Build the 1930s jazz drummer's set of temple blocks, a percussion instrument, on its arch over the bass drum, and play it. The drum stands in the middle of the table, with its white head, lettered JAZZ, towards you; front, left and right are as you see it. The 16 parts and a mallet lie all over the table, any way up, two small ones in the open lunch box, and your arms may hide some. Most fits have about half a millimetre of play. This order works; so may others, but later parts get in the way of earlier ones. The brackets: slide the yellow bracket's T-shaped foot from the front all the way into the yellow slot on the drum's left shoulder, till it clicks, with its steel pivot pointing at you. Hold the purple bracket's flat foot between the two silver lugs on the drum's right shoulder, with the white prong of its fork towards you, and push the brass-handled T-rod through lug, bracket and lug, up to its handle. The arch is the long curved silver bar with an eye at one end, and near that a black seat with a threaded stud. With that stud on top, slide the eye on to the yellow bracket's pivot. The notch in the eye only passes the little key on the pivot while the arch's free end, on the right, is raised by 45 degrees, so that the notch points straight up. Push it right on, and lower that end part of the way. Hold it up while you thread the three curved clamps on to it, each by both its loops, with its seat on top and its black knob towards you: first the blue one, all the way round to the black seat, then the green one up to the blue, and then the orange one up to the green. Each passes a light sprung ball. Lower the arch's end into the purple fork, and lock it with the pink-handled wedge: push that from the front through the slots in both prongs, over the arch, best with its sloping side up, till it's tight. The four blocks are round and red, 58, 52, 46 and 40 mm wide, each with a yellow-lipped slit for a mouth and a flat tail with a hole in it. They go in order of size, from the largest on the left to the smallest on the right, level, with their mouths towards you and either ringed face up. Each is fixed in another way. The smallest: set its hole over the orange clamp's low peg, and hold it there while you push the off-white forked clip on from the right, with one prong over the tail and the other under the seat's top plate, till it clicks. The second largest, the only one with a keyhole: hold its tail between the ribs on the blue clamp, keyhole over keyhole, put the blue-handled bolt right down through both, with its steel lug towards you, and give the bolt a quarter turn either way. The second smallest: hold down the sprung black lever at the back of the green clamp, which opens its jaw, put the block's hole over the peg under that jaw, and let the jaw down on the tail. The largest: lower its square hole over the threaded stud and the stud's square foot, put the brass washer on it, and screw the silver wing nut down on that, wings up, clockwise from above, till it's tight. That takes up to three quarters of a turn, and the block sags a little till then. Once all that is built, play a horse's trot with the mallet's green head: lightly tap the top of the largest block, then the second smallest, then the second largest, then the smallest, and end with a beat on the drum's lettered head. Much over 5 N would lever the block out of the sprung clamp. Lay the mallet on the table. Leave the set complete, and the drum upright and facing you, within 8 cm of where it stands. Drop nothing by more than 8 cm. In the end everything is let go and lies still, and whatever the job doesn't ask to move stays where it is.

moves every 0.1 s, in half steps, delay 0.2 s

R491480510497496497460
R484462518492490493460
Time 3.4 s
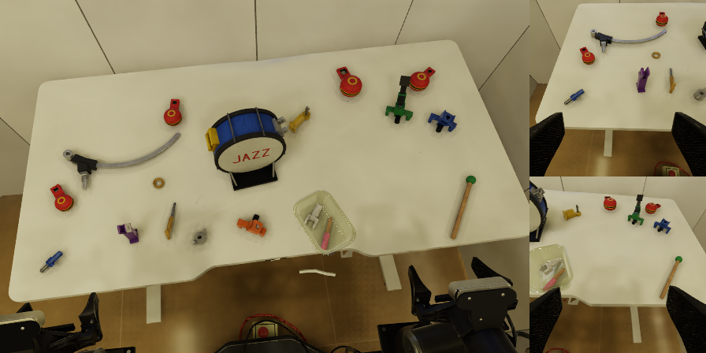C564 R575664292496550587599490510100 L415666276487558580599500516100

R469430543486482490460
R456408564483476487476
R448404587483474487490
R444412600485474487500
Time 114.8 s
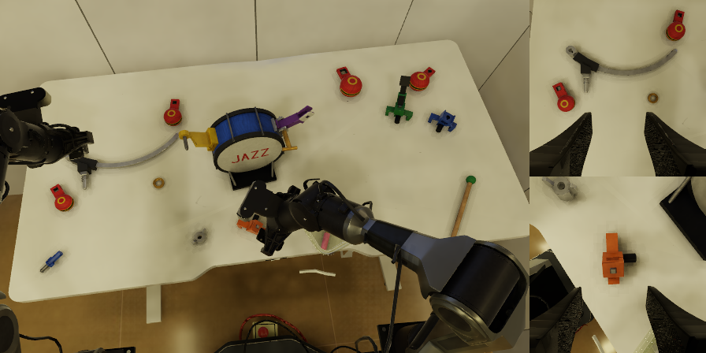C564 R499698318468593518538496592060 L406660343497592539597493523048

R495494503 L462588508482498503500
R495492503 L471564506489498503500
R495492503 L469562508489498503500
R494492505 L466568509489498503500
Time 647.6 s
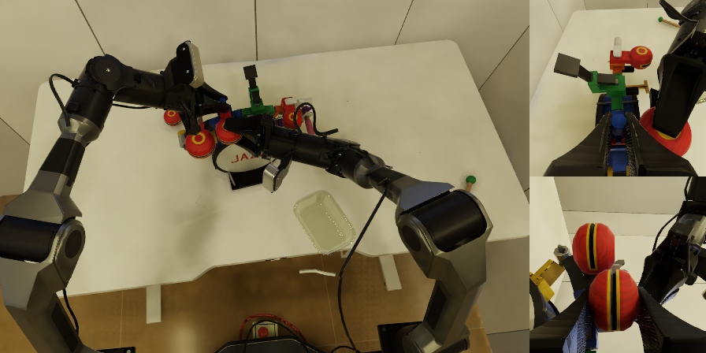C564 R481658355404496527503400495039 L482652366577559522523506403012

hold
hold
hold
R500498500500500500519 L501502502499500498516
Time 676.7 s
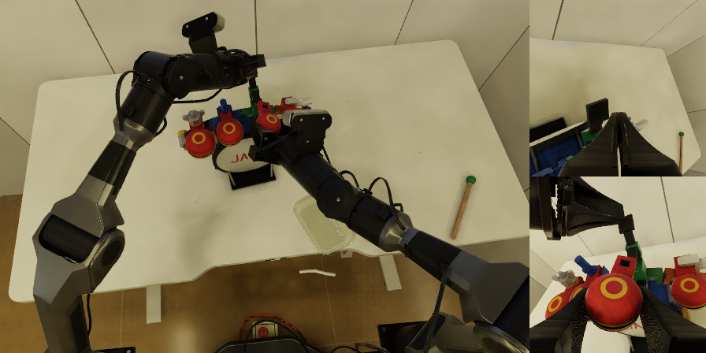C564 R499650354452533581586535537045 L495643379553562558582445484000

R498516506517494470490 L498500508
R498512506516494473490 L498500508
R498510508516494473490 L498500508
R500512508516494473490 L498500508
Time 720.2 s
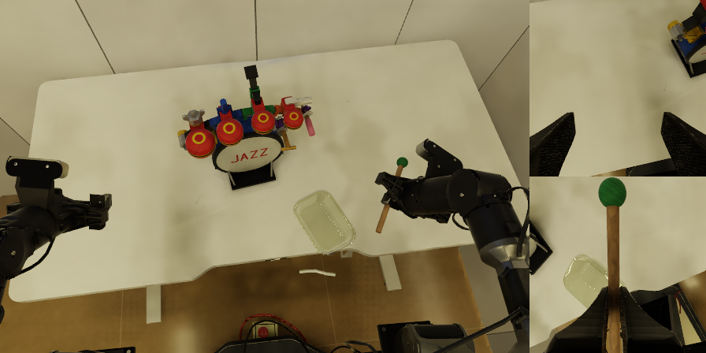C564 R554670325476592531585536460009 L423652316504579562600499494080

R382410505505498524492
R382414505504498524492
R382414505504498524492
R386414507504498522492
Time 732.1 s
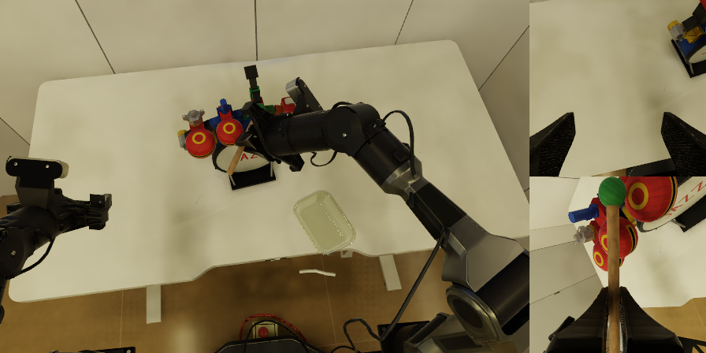C564 R489646341433569527560572466009 L423652316504579562600499494080

R507496496
R507496496
R507496496
R507496496
R507496496
R506498495
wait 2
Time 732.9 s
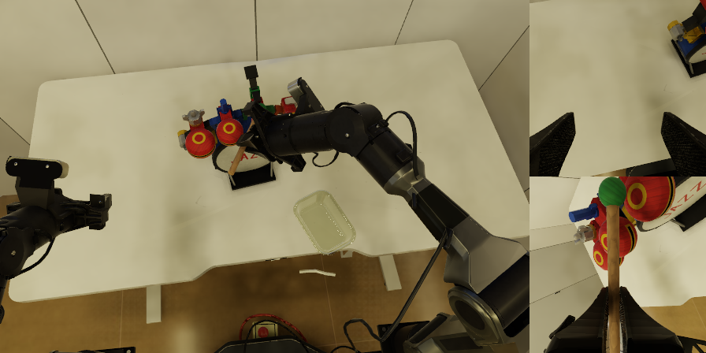C564 R490645341432569527560572466009 L423652316504579562600499494080

hold
hold
R502506501
R501512502
R499512502
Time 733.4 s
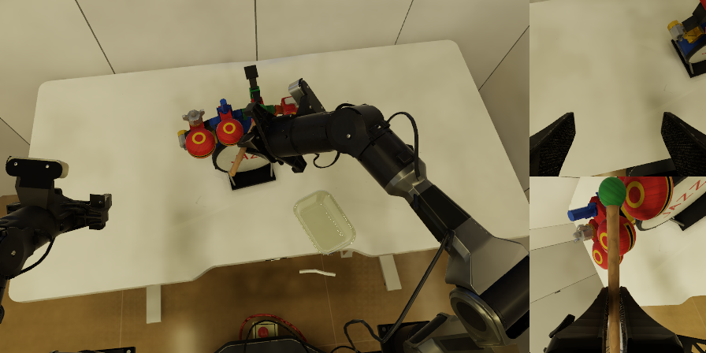C564 R490646340432569527560572465009 L423652316504579562600499494080

R499510504
R498510506
R498510506
R498514506
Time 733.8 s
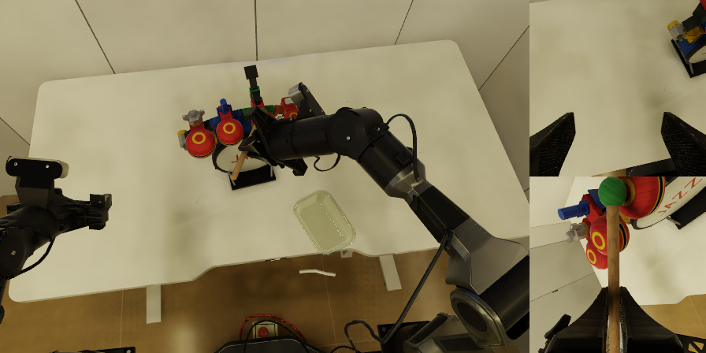C564 R491648340432569526560572466009 L423652316504579562600499494080

R498518506
R500500500500500500492
hold
hold
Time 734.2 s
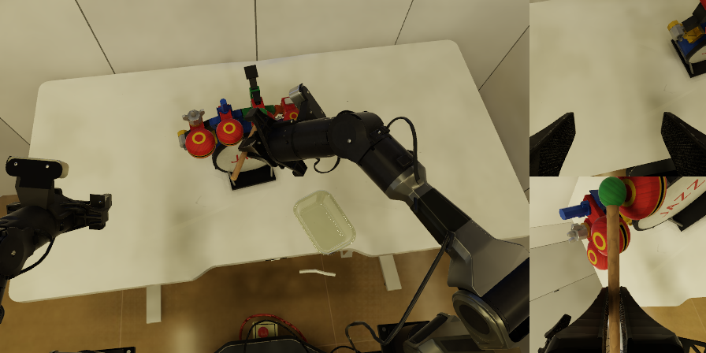C564 R491648340432568527560573467009 L423652316504579562600499494080

hold
R500488500
R500474500
R499464502
R498462506
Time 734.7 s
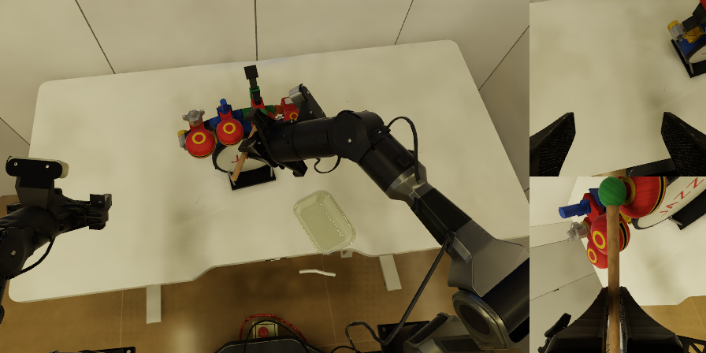C564 R491647339432568526560572466009 L423652316504579562600499494080

R498476506
R498490506
R498500508
R498502508
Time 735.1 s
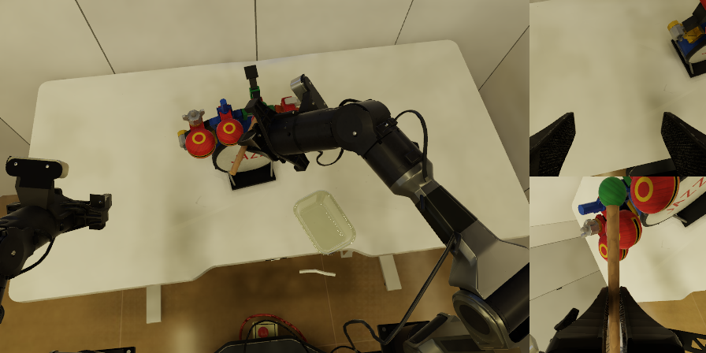C564 R491641339432568526560573466009 L423652316504579562600499494080

R498502508
R498504508
R498502508
R498504508
R498504508
R498502508
R498502508
R497504510
R498504508
R498504508
R498502508
R498502508
R498502508
R498502508
R498504508
R498502508
R498502506
R498502506
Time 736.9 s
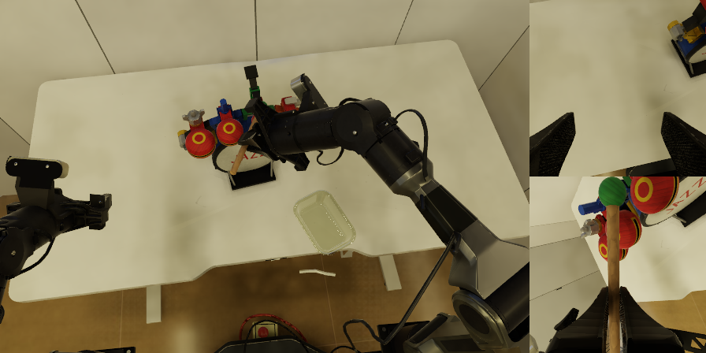C564 R491641339432568526560572466009 L423652316504579562600499494080

R496502505
R498502506
R498502506
R498500506
R498500506
R487506502
R475510499
R456510494
R445508490501500502492
R446502493
R454500495
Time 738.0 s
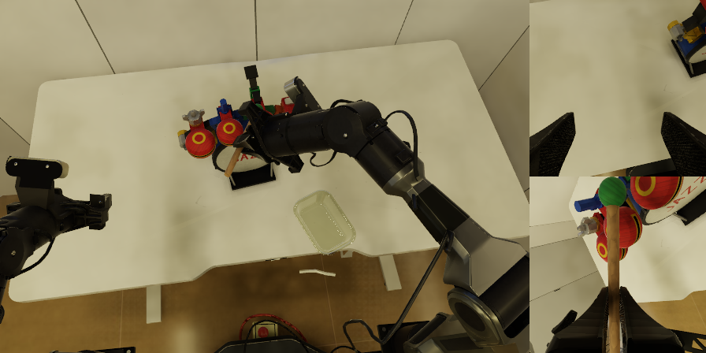C564 R486644338433569525561572465009 L423652316504579562600499494080

R459498497
R466498496
R470498497
R473498499
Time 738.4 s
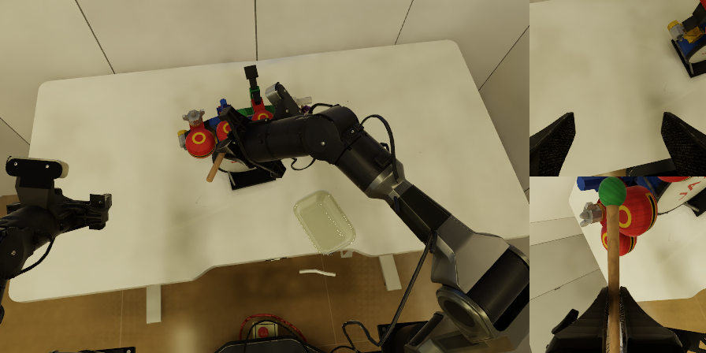C564 R480644336432569525560572465009 L423652316504579562600499494080

R477498500
R477500500
R477502500
R477502500
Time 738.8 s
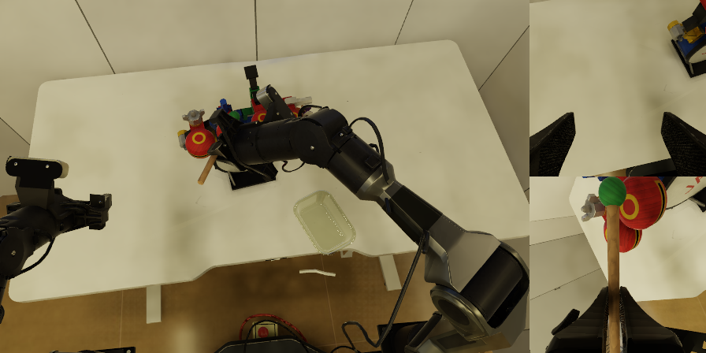C564 R477644336432569525560572465009 L423652316504579562600499494080

R483500501
R487498502
R491496504
R491496504
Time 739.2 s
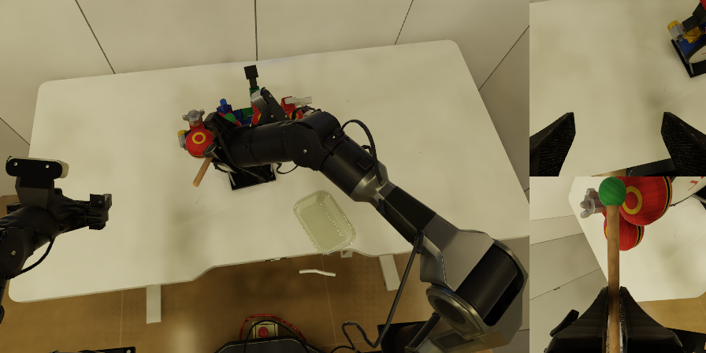C564 R476645335433569525560571465009 L423652316504579562600499494080

R491496502
R491496502
R491496502
R491496502
R491496502
R491496502
R493496502
R495498503
hold
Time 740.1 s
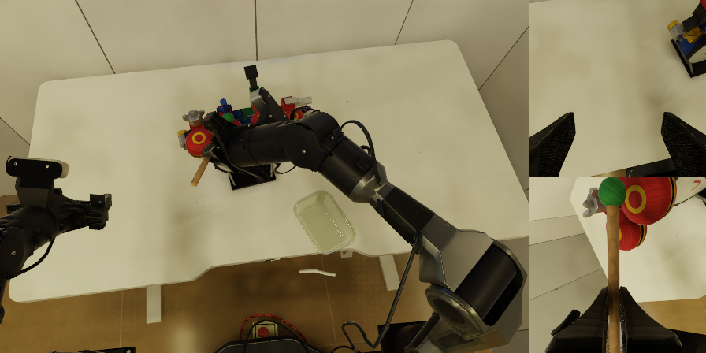C564 R475645335432569526560572466009 L423652316504579562600499494080

hold
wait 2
R499506498
R499512496502502501492
R501514496
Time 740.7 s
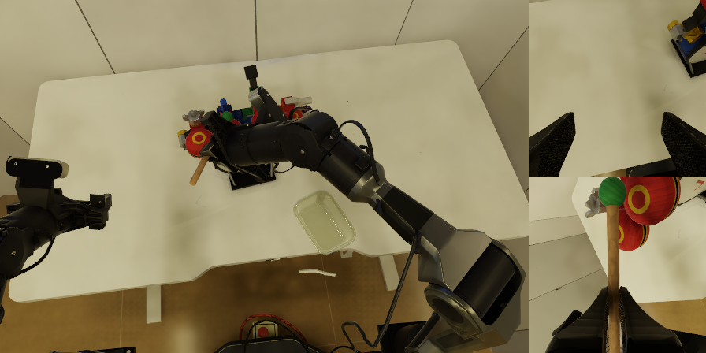C564 R474645336432568526559573466009 L423652316504579562600499494080

R502520494
R504518493
R504514493
R504514493
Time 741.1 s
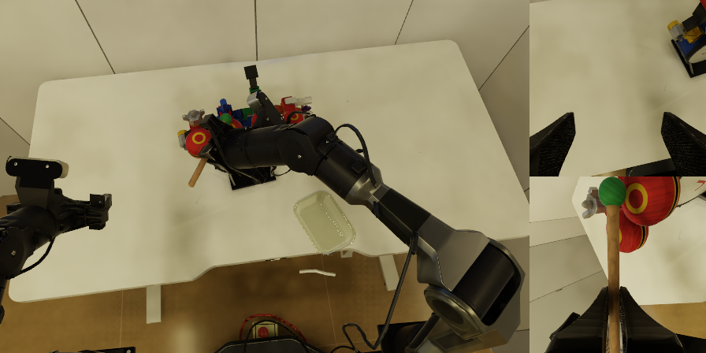C564 R474647336432568528559573466009 L423652316504579562600499494080

R506516493
R506516493
R500500500500500500492
R500500500
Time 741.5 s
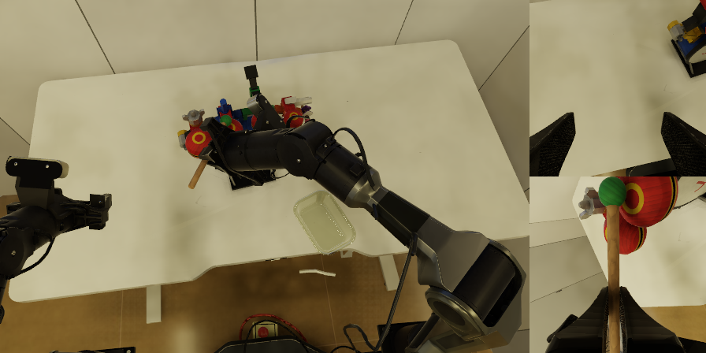C564 R474648336432567529559574467009 L423652316504579562600499494080

hold
hold
R502490499
R502474499
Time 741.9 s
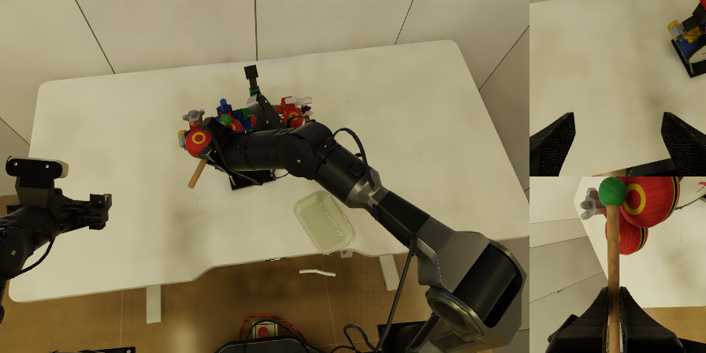C564 R473648336432567529558574467009 L423652316504579562600499494080

R503466497
R504468495
R503484497
R503498497
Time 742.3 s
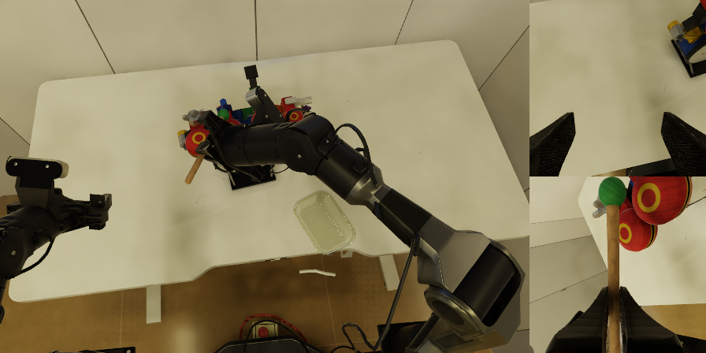C564 R473642336431566529557575467009 L423652316504579562600499494080

R503506497
R503506497
R503506497
R503504497
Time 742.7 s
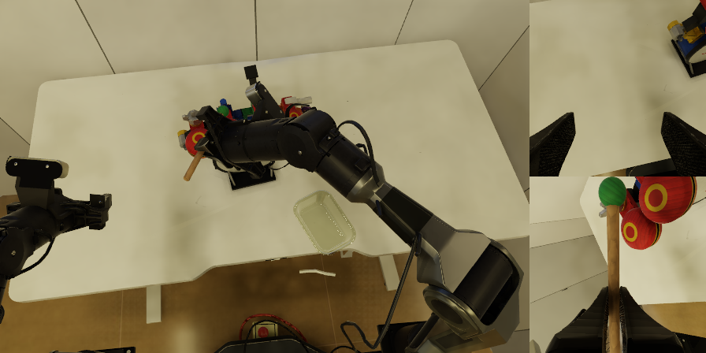C564 R473641336431566529558575467009 L423652316504579562600499494080

R503504497
R503504497
R504504499
R502504499
R502504499
R502504499
R502504499
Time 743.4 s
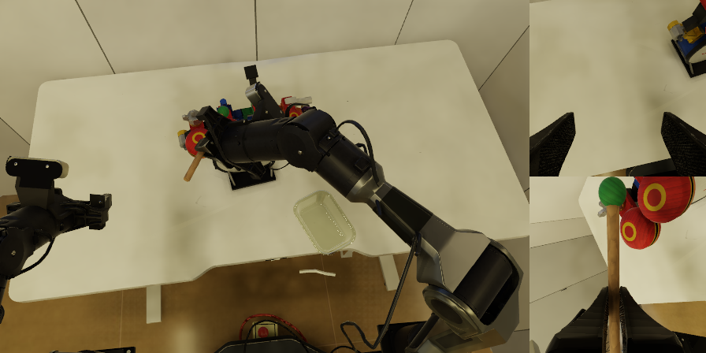C564 R473641336431567529558574466009 L423652316504579562600499494080

R503504497
R501504496
R501504496
R502504499
R502504499
R502504499
R502504499
R502504499
R503504497
R501504496
R501504496
R502504499
R518506503
R533506508
R559508513
R579506514499498496492
R562500508
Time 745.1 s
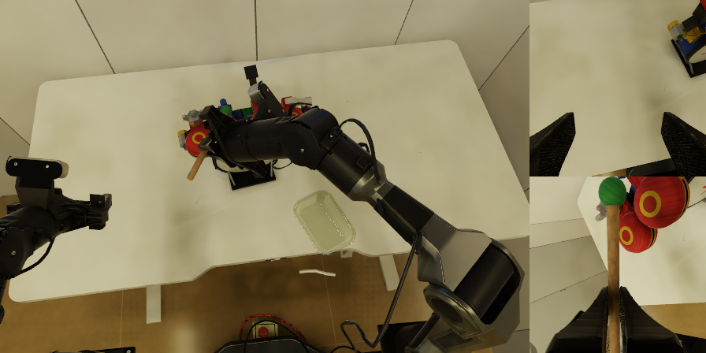C564 R477643338432567529559574466009 L423652316504579562600499494080

R564500508
R573504508496498499492
R557504504
R555508503
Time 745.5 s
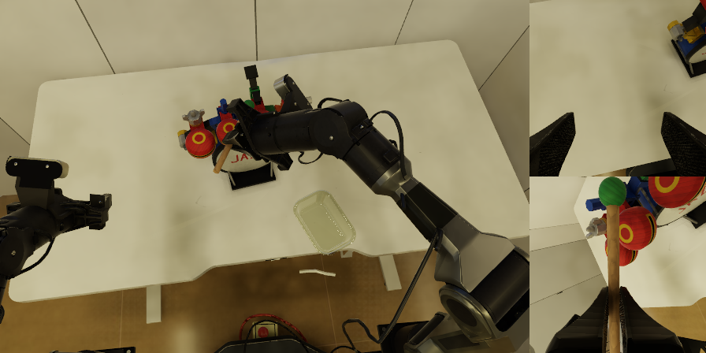C564 R488643341433568529560573466009 L423652316504579562600499494080

R553512503
R548514501
R541514501
R536512498
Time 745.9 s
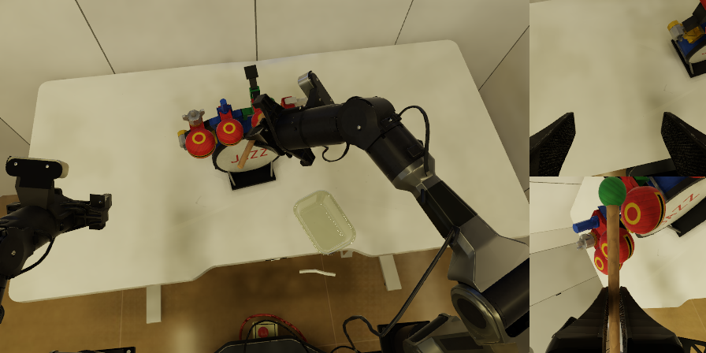C564 R496645343433569528560572465009 L423652316504579562600499494080

R534510497
R530508496
R524506495500496500492
R523506494
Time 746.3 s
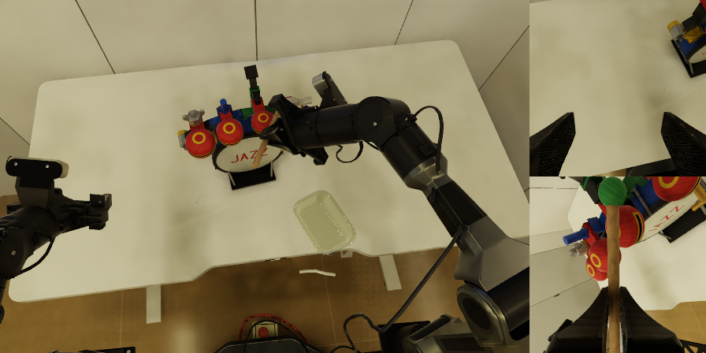C564 R501647345433569528560572465009 L423652316504579562600499494080

R521506493
R521506493
R521506493
R515502492
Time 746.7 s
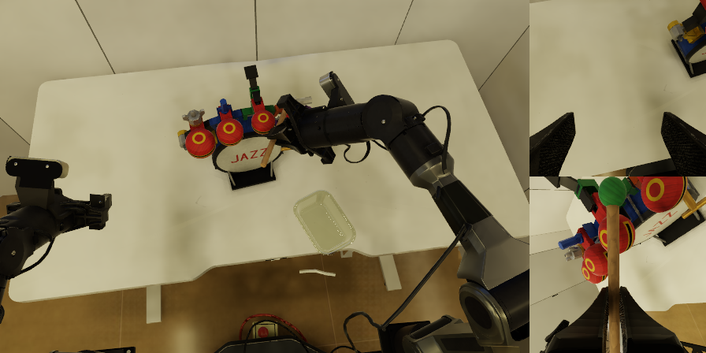C564 R504648346433569528560572466009 L423652316504579562600499494080

R510500493
R505498489
R505498489
R505498489
